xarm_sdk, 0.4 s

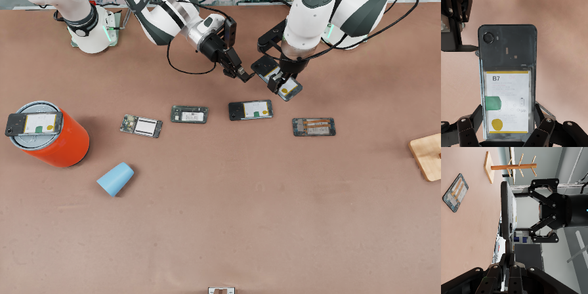R 337 87 233, 73 68 -6, 4 5 100, 10. L 364 209 231, 0 -2 -100, -64 77 -1, 76. Camera 856 27 1047, -33 -2 -94, 0 100 -2
right.set_servo_cartesian([336.7, 87.4, 232.5, 93.6, 0.1, 133.0])
right.set_gripper_position(95)
left.set_servo_cartesian([363.6, 209.3, 231.3, -179.4, -0.9, -139.9])
left.set_gripper_position(730)

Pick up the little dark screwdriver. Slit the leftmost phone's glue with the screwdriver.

right.set_gripper_position(0)
left.set_servo_cartesian([374.5, 223.1, 229.4, -180.0, -0.5, -137.9])
left.set_gripper_position(421)
